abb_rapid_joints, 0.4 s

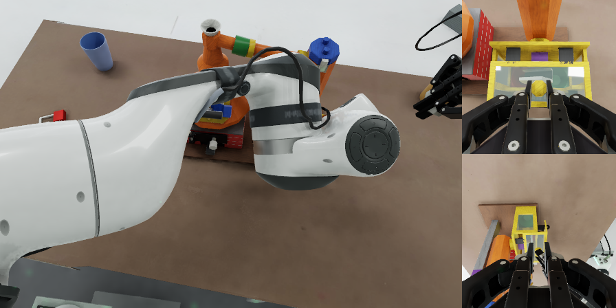R joints 44 -1 -44 -100 24 93 84, 537 -298 303, -8 41 -91, -100 -8 6, 17. L joints -44 20 -15 -95 41 125 -79, 514 -110 176, 53 5 -85, 8 -100 -1, 22. Camera 140 4 763, 45 8 -89, 19 -98 1
T_ROB_R: MoveAbsJ [43.8,-1.3,-44.2,-99.6,23.7,93.4,84.2], vmax, fine, tool0;
T_ROB_R: g_MoveTo 17.0;
T_ROB_L: MoveAbsJ [-43.7,20.0,-15.0,-94.8,41.4,125.4,-79.1], vmax, fine, tool0;
T_ROB_L: g_MoveTo 22.3;

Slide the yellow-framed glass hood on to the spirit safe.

T_ROB_R: g_MoveTo 17.2;
T_ROB_L: MoveAbsJ [-43.0,20.7,-14.9,-93.7,40.9,125.7,-77.3], vmax, fine, tool0;
T_ROB_L: g_MoveTo 0.0;
